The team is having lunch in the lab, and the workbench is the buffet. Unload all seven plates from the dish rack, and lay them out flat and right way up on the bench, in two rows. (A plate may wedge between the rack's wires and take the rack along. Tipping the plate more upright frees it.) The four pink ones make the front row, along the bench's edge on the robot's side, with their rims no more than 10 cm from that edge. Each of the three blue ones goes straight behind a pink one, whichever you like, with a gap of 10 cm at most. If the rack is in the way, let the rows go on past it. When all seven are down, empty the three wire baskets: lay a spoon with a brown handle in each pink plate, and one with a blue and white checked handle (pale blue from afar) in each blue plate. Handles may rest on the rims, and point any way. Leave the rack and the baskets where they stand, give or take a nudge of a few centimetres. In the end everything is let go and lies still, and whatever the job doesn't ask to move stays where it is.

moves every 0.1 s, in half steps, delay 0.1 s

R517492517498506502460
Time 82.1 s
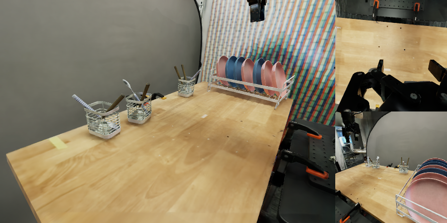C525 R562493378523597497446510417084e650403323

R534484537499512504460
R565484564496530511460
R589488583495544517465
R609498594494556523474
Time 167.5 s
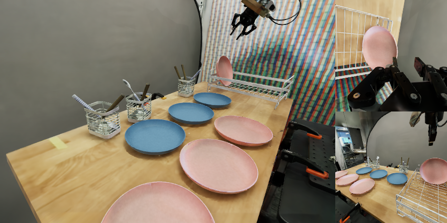C525 R595501508461584538430446547037e637415372

R489612591505522530500
R472610574504516524500
R470572550503510516500
R477534530502506512500
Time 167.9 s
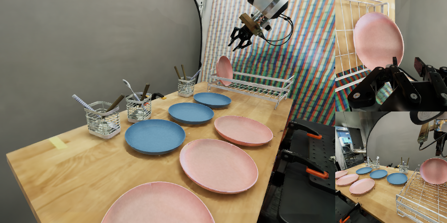C525 R595518519455578543442438552037e638423383

R485504517501502508500
R491490510501502506500
R492490503
R492494499
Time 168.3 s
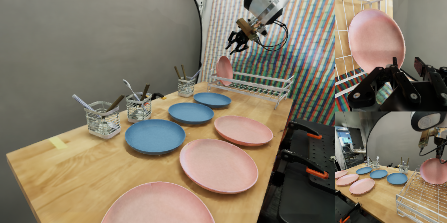C525 R594519522454577545443436552037e638426387

R493500497
R497502496
hold
hold
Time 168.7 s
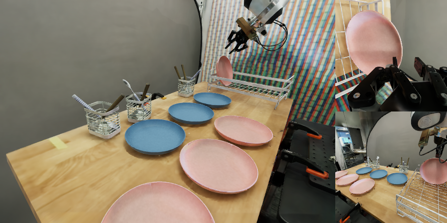C525 R593518522453576545445435552037e638426387

R500504498
hold
hold
hold
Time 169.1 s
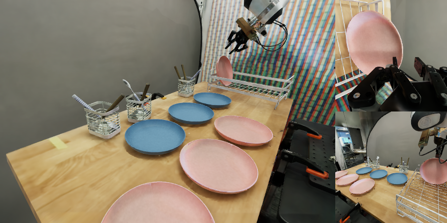C525 R593519522453576545445435553037e638426388

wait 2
R491514508498500498500
R481530517495500495500
R472544527493500495500
R467552534495502493500
R470550537495500493500
R476544538497500494500
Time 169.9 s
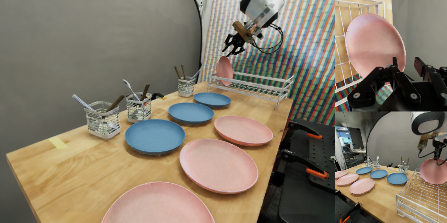C525 R588525523454578542444437554037e636430390

R487528533
R494516527
R501506520
R501502516
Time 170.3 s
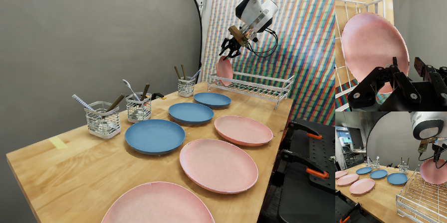C525 R586529526454578542444438555037e635434394

R500502512501502494464
R500504512501500494464
R500504510499500494468
R502504510499500494477
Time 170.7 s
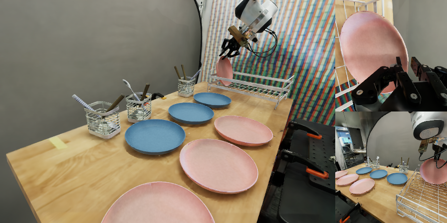C525 R586529526454578542444438555014e634434394

R502502510499502494487
R503504508499502494495
R510496500504502501495
R517488491510500509495
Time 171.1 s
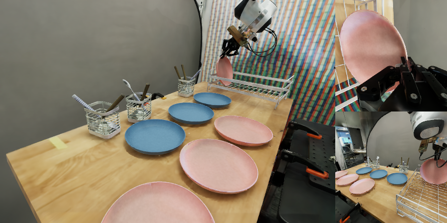C525 R586529527455579542443438555005e635434394

R522470486514500514495
R525454480517500517495
R517426479514500514495
R507402479512498510496
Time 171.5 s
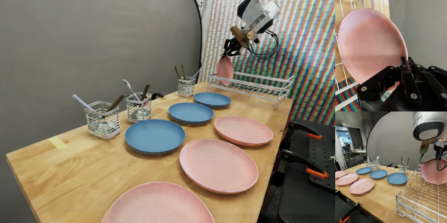C525 R589526528451573547449432552005e638433393

R493386481509496507496
R485382480507496503496
R488414476
R492446473
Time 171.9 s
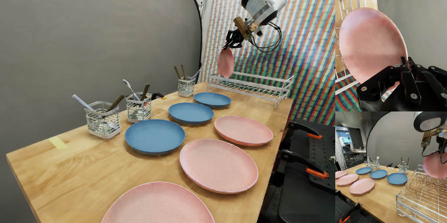C525 R588512529449569551450428548005e639429390

R500476474
R504492473
R504496473
R504492475
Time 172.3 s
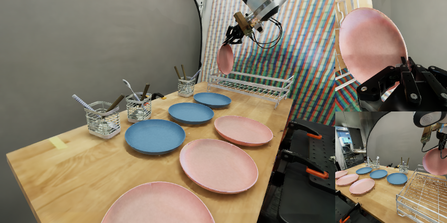C525 R588510529449569551450428548005e639427389

R502490477
R501488484
R502492488
R501496494
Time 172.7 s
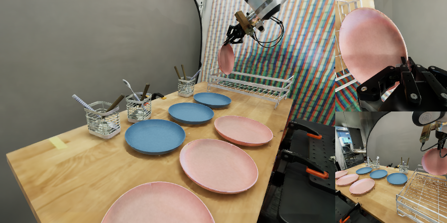C525 R588508526449570550449429548005e639426387

hold
R500504502
R499504504
R499502506
